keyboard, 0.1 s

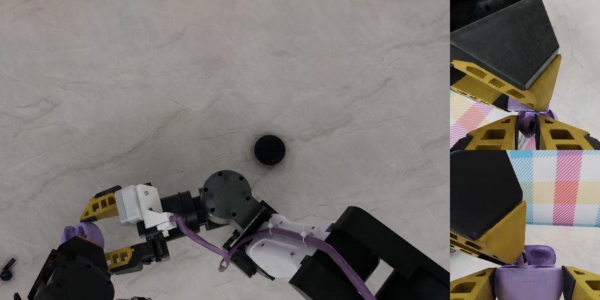R -166 663 80, -96 -6 -27, -27 1 96, 49. L -175 640 59, -3 77 64, -50 54 -67, 12. Camera 780, 0 96 29, 100 0 0

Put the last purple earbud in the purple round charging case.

R> x41 L> z13
